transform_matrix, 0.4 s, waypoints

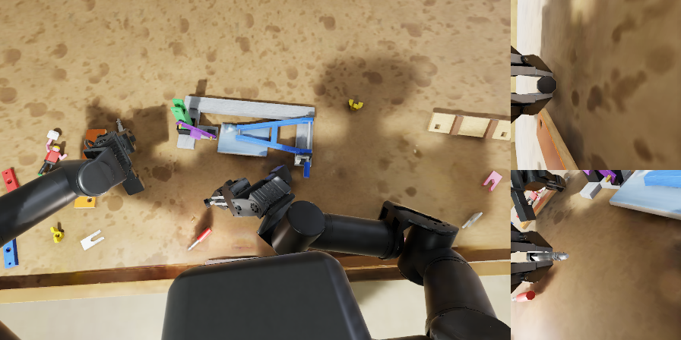R 330 73 60, 21 58 -79, -83 -31 -46, 12. L 564 351 21, 65 20 -73, -28 96 1, 24. Camera 146 -2 848, 30 -4 -95, -11 -99 0
right matrix: 0.511 -0.832 0.215 0.330 -0.754 -0.315 0.576 0.073 -0.412 -0.457 -0.788 0.060; gripper: 0.012
left matrix: -0.704 -0.278 0.654 0.564 -0.195 0.961 0.198 0.351 -0.683 0.012 -0.730 0.021; gripper: 0.024

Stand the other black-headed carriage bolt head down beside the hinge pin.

right matrix: 0.694 -0.662 0.282 0.330 -0.674 -0.460 0.577 0.075 -0.253 -0.591 -0.766 0.066; gripper: 0.000
left matrix: -0.703 -0.278 0.654 0.564 -0.195 0.960 0.198 0.351 -0.684 0.012 -0.730 0.021; gripper: 0.010
